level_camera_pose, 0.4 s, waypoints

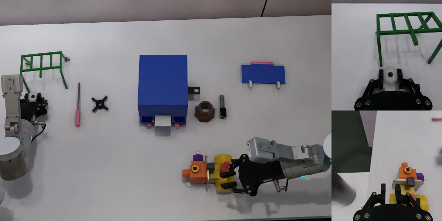R 134 933 295, -84 53 -5, -5 3 100, 17. L -354 1018 547, -6 50 86, 100 0 7, 25. Camera 1039, 0 89 45, 100 0 0
R534733324416553495495503600017 L412755387494550586600500507025

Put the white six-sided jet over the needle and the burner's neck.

R537728336418556511514501599017 L418747383497549587600500503000
